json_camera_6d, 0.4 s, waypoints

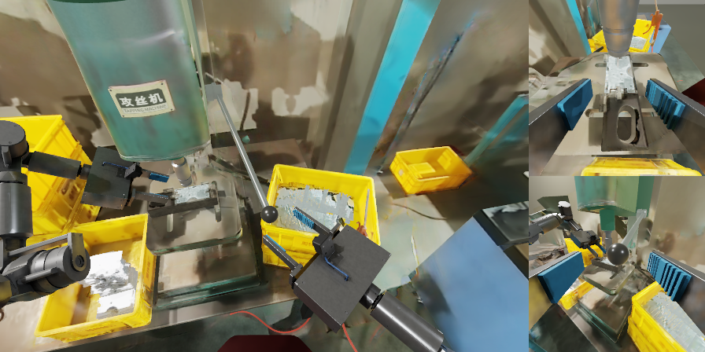R 39 98 470, -71 -49 51, 71 -53 47, 74. L -269 32 665, 80 24 55, 22 73 -64, 63. Base. Camera 882, 0 -66 -75
{"right": {"position": [0.039, 0.098, 0.470], "rotation": [-0.038, -0.691, -0.722, 0.708, -0.529, 0.468], "gripper": 0.074}, "left": {"position": [-0.269, 0.032, 0.665], "rotation": [0.558, -0.634, -0.535, 0.219, 0.734, -0.643], "gripper": 0.063}, "base": [0.000, 0.000, 0.000]}

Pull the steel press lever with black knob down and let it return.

{"right": {"position": [0.012, 0.076, 0.495], "rotation": [-0.041, -0.690, -0.723, 0.708, -0.531, 0.466], "gripper": 0.074}, "left": {"position": [-0.269, 0.032, 0.666], "rotation": [0.558, -0.634, -0.535, 0.216, 0.734, -0.644], "gripper": 0.062}, "base": [0.000, 0.000, 0.000]}
